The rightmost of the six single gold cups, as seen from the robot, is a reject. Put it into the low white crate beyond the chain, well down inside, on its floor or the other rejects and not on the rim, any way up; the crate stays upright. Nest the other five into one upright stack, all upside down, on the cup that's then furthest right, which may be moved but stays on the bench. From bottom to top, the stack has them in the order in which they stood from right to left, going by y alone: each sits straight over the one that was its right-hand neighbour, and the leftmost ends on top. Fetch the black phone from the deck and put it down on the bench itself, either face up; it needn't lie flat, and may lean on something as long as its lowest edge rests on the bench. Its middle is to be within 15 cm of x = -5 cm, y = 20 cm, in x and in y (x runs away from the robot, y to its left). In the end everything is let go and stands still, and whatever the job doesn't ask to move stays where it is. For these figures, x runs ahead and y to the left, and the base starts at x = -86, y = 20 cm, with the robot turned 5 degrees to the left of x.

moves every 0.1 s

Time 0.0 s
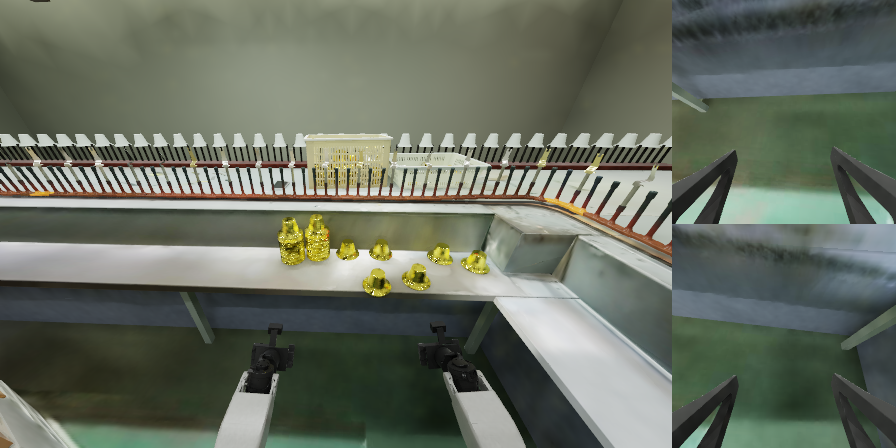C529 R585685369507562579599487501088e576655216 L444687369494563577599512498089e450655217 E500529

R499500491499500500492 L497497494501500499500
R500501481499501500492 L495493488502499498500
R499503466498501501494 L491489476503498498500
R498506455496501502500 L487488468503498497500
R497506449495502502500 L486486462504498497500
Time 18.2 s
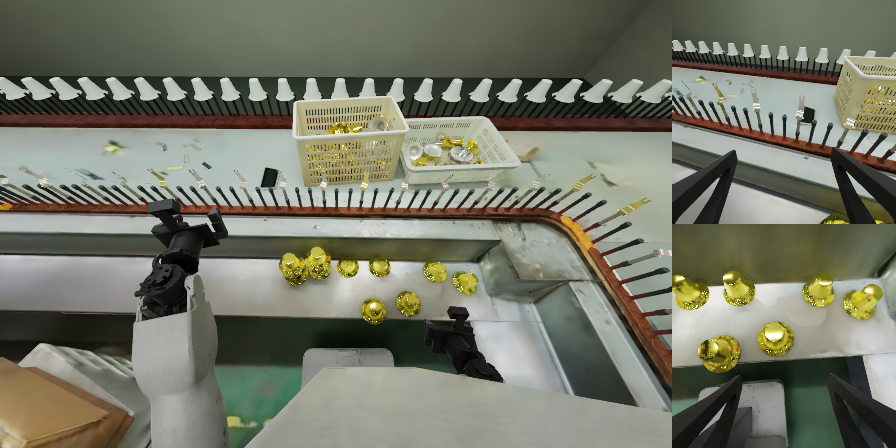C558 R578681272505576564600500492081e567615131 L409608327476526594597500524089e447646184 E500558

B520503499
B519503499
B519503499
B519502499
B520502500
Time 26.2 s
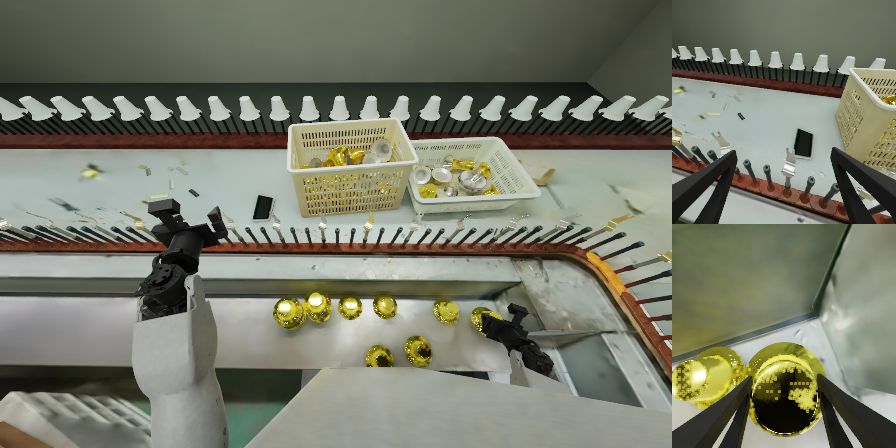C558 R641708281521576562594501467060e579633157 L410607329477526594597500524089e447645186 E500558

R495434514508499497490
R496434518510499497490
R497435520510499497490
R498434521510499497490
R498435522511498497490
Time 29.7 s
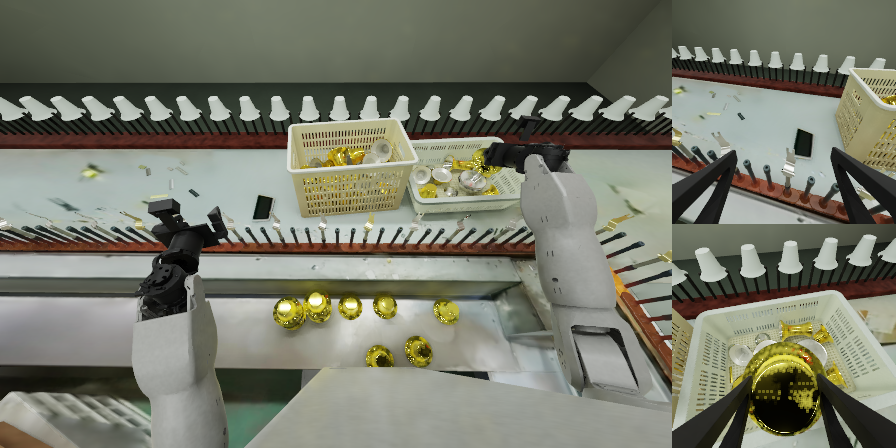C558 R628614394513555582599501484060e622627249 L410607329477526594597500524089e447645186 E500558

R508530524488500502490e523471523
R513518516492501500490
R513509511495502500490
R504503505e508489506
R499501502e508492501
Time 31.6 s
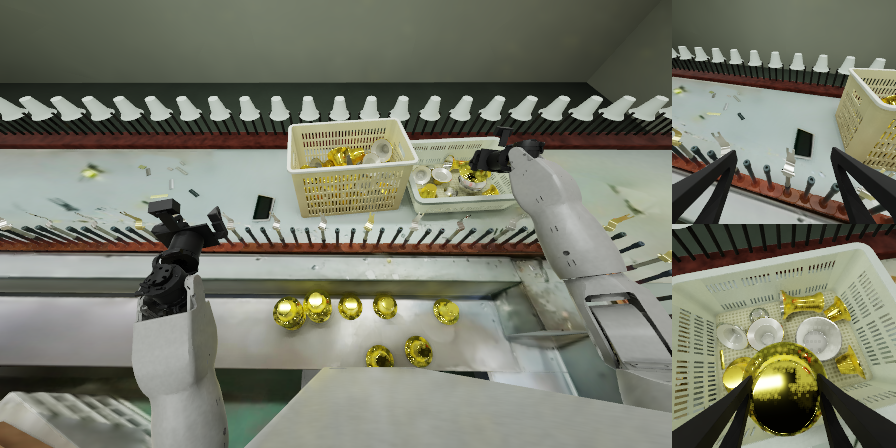C558 R629633402509573568599502484060e631614259 L410607329477526594597500524089e447645186 E500558

R509524505487500501490e521465518
R514514506490501500490
R513510507491502501490
R505515506491501502490e508471520
R504516505491500501490
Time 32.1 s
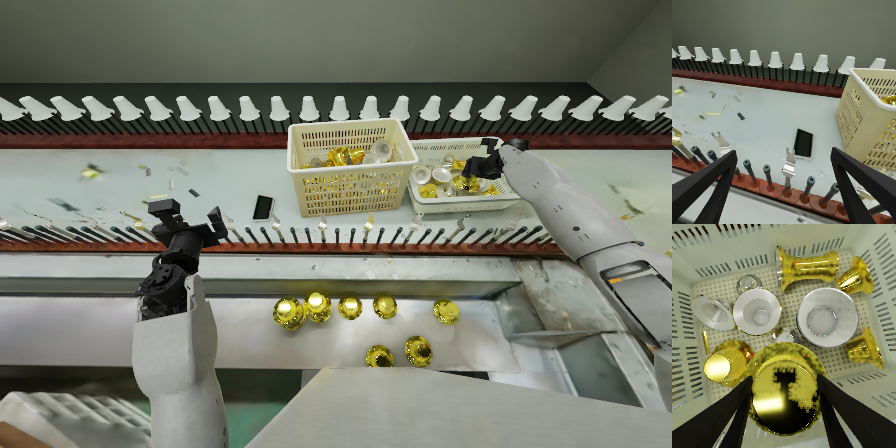C558 R629649403507587549599501484060e638600268 L410607329477526594597500524089e447645186 E500558

R507511506493501501490
R506510507493501502490
R502514506492500502490e500472523
R502517506492500501490e496474524
R504516507493501501490
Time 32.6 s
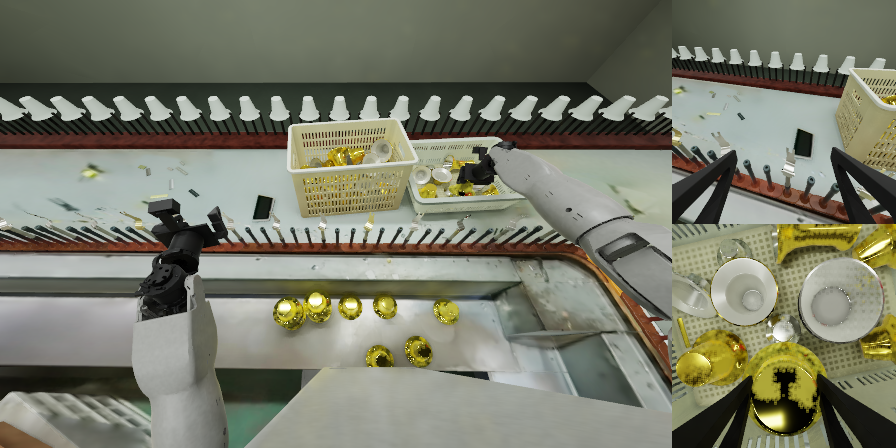C558 R631661403506593535599500484060e637591277 L410607329477526594597500524089e447645186 E500558

R505515508495501501490
R499518506496500502490e486492519
R494520503496499501490e487494515
R494517503
R496506504499500501522
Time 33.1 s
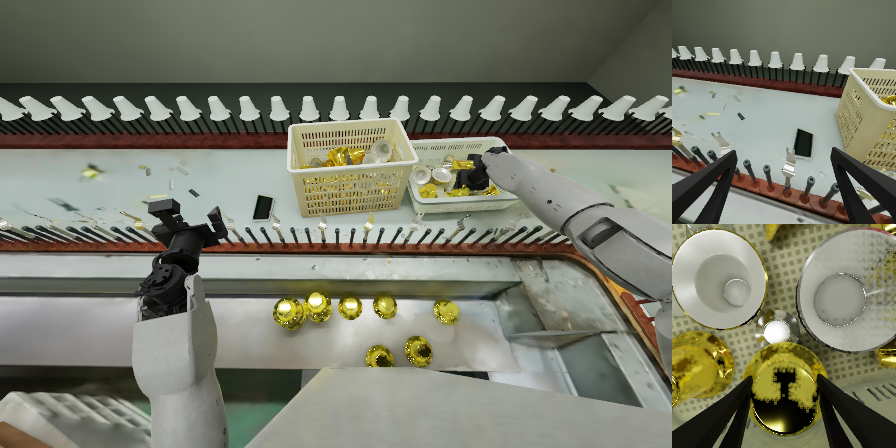C558 R632670404505596529599500484060e632589284 L410607329477526594597500524089e447645186 E500558

R498500503500500500522
R498497502500500500519
R498499500e502492502
Re502493502
R499497501
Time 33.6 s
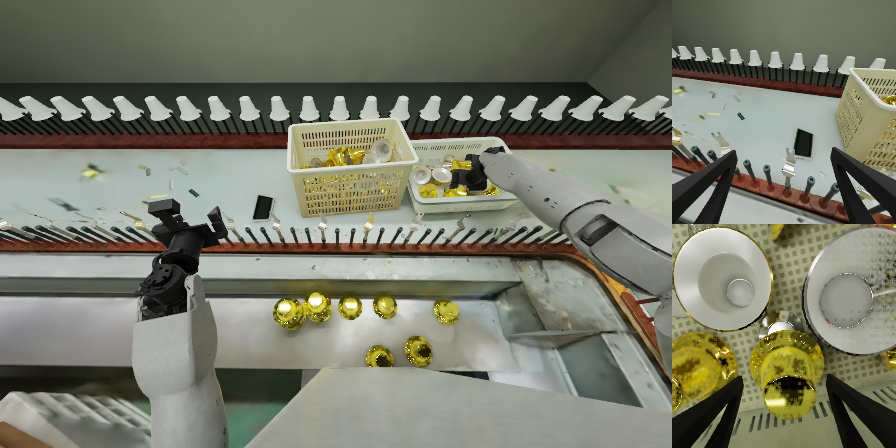C558 R631670405504596529599501484078e631587285 L410607329477526594597500524089e447645186 E500558

R500497501
R499502498
R499502498
hold
hold
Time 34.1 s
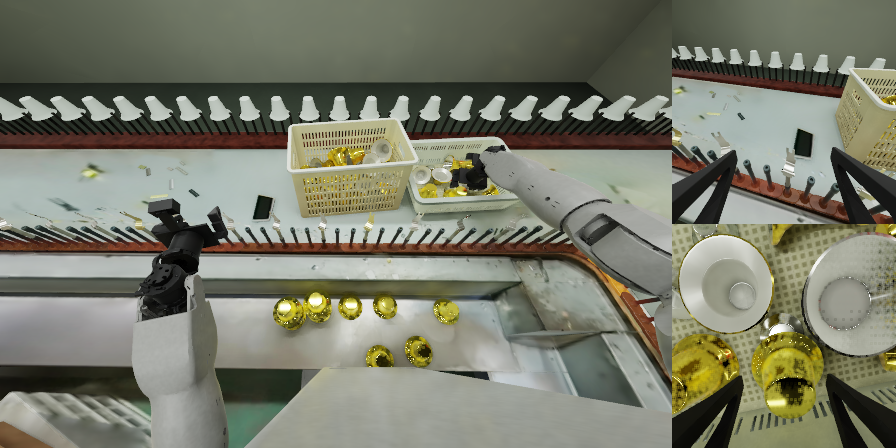C558 R631670405504596529599501484078e631587285 L410607329477526594597500524089e447645186 E500558

hold
R500489499501500500500
R500480498503500500500
R502464496506500499500
R505454494507500498500
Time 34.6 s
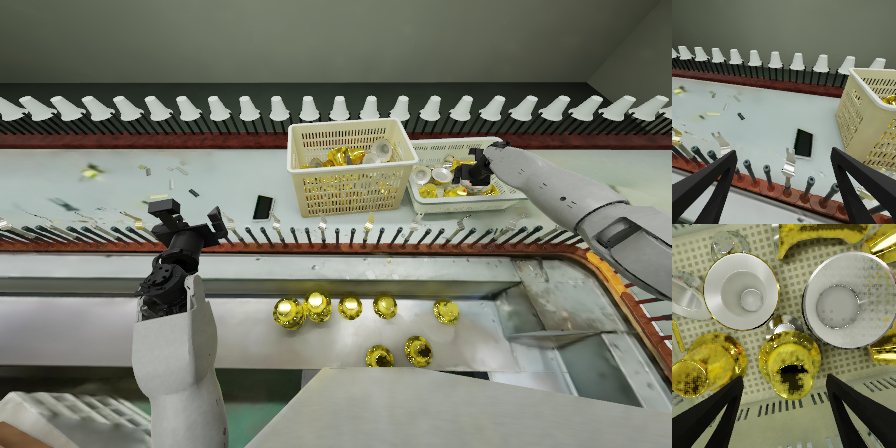C558 R630661405505594534599501484078e637584281 L410607329477526594597500524089e447645187 E500558

R505444491508500499500e537473475
R506440489509500498500e536469474
R505434488510500498500
R504432488512500498500
R502442481511499498500
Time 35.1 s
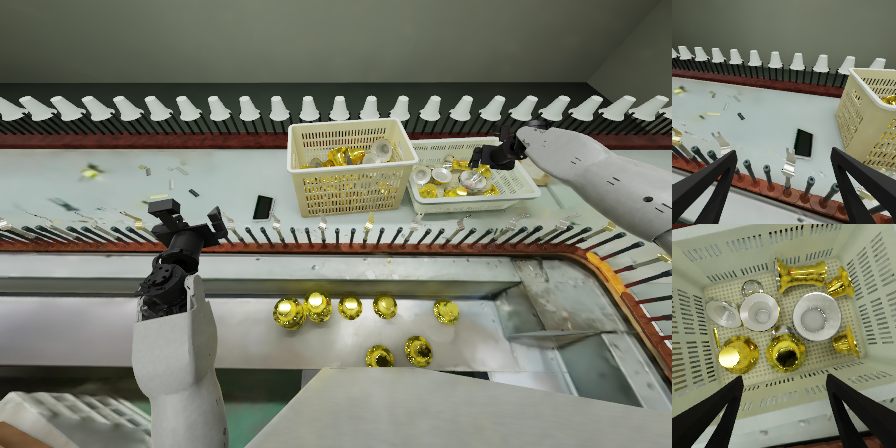C558 R630632399507587549599501484078e653573268 L410607329477526594597500524089e447645186 E500558

R500451475510499498500
R499461470508499499500
R499467467508498499500
R499473464507498498500
R500479462506499498500
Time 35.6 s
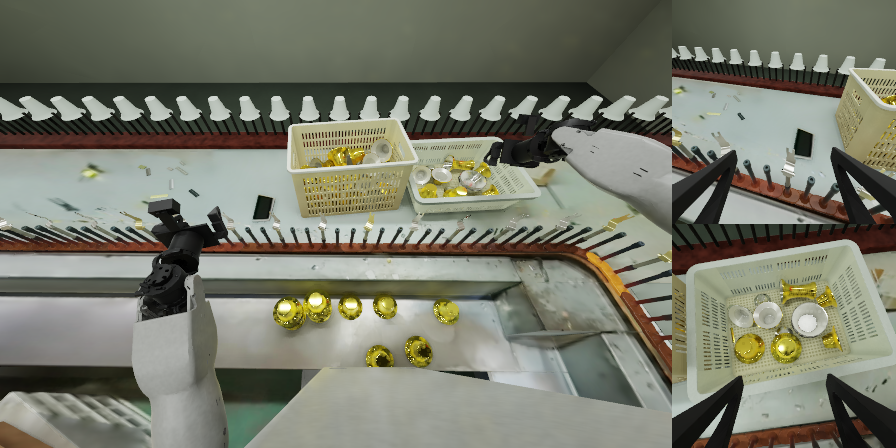C558 R628615385507578562599501487078e664564251 L410607329477526594597500524089e447645186 E500558

R498486460505499499500
R497489458505499499500
R497493456504499499500
R498496455503499499500
R498499455503499499500
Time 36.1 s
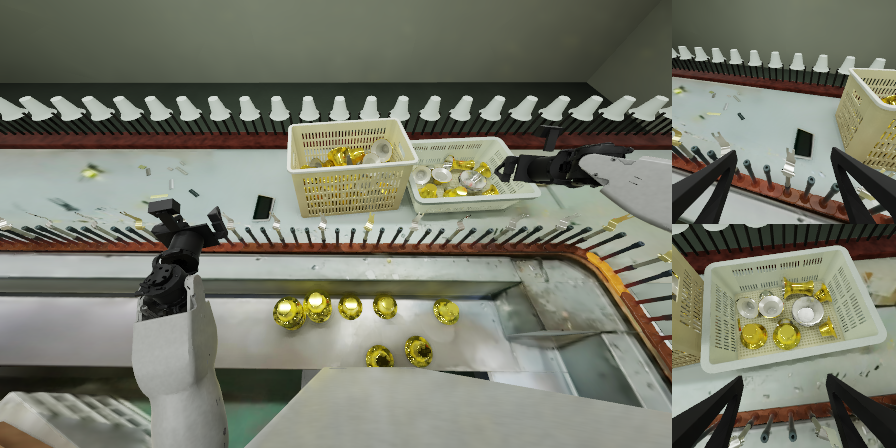C558 R626610365507573568599501489078e671556232 L410607329477526594597500524089e447645186 E500558

R497502454503499499500
R496502454502499499500
R496502453502499499500
R495501453503499499500
R495503451503498499500
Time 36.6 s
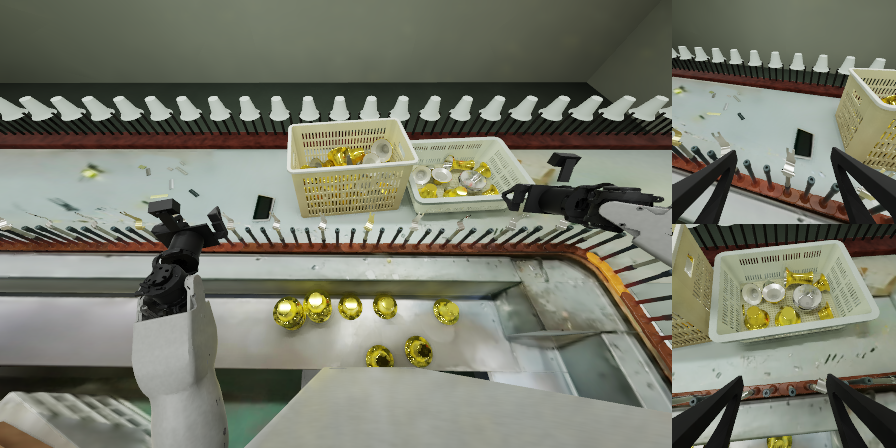C558 R623611343506569572600501491078e674546214 L410607329477526594597500524089e447645186 E500558

R493509446502498499500
R492514443502498499500
R487525442501497500500
R485532444500497500500e497475480
R483542451499497500500e499486496
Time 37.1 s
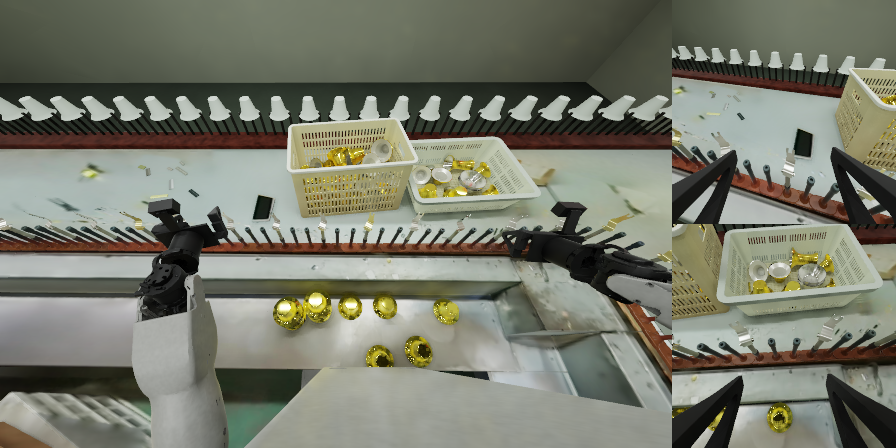C558 R618621319504566575600500495078e673537200 L410607329477526594597500524089e447645186 E500558

R479552455499496499500e501497507
R475565456496495500500
R472572461494495501500
R472566473495495501500
R477559481496496501500
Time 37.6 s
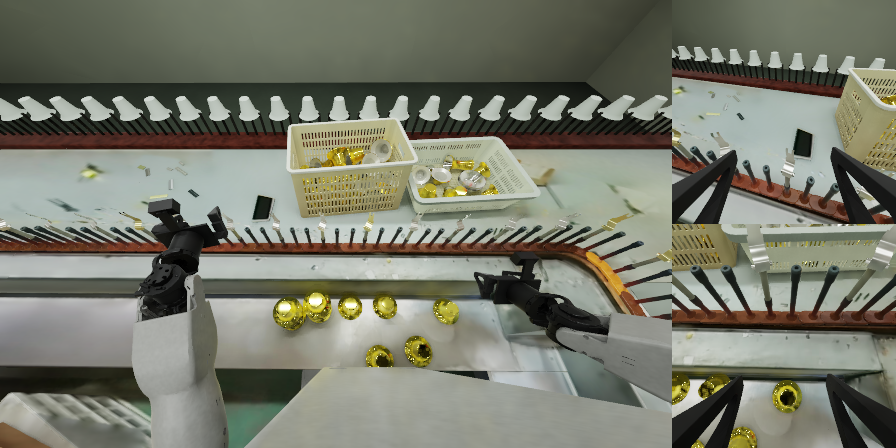C558 R608649302498570572600500502078e674545207 L410607329477526594597500524089e447645186 E500558

R478557482497496501500
R479559480496497500500
R478559479496497500500
R477557481496496501500
R477556480496496501500
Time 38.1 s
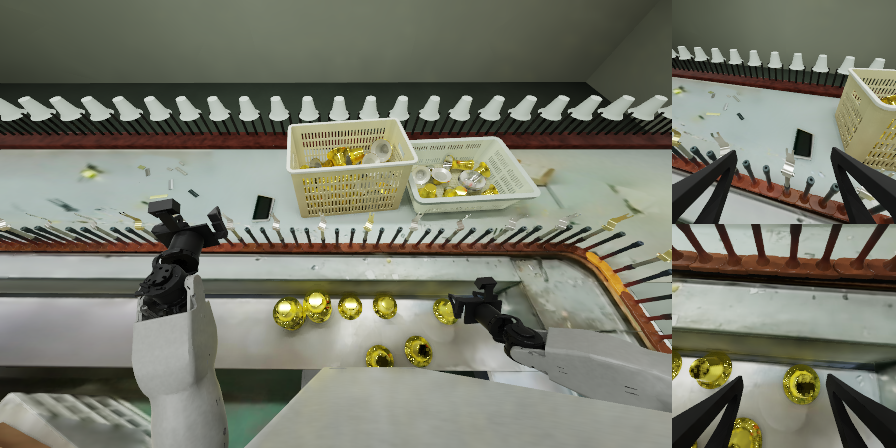C558 R599677293495573568600500508078e672563217 L410607329477526594597500524089e447645186 E500558

R479556480497496500500
R480550482497497501500e488542504
R481545484497497501500e488538499
R486536486498498501500e490531496
R490538481497498500500e490527497
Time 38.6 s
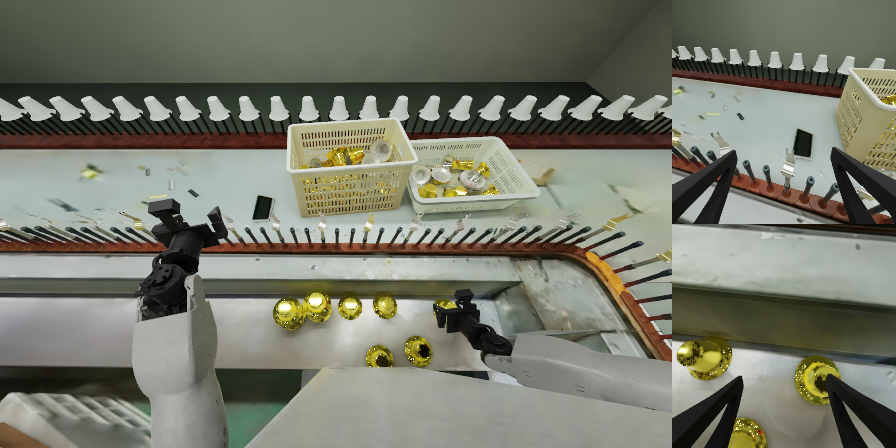C558 R593695289492575566599500511078e668577220 L410607329477526594597500524089e447645186 E500558

R491526482496499500500e493518498
R492510491
R497498501
R501497503
hold
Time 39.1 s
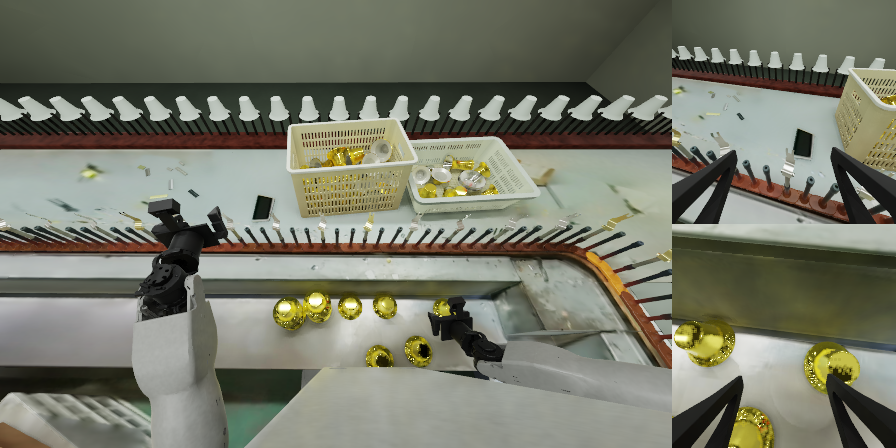C558 R590700284491577563599501513078e666582219 L410607329477526594597500524089e447645187 E500558

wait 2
B499506494
B497510489
B495514484
B494517482
B493518480
B493518480
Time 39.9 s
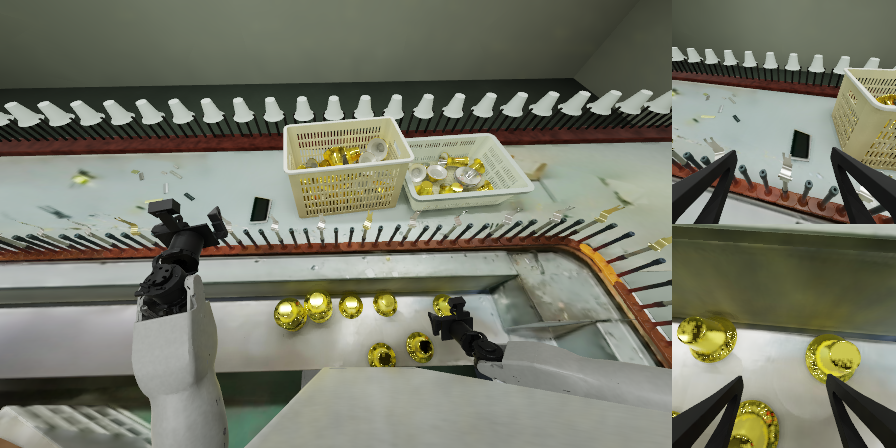C558 R596701281491577563599501512078e671582215 L416607326477526594597500524089e452646183 E500558

B493517481
B493517481
B493517481
B492517481
B492517481
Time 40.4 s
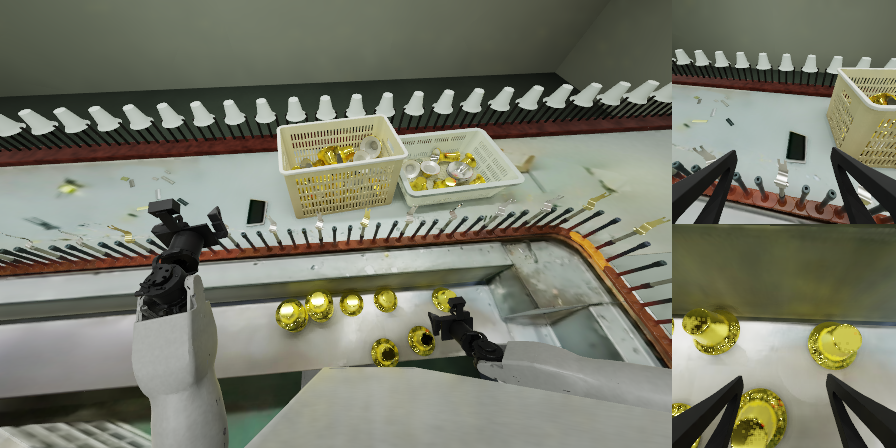C558 R591703279491577563599501512078e666584214 L411609325477526594597500524089e447648182 E500558

B492518481
B492518481
B493518481
B493517481
B493517481
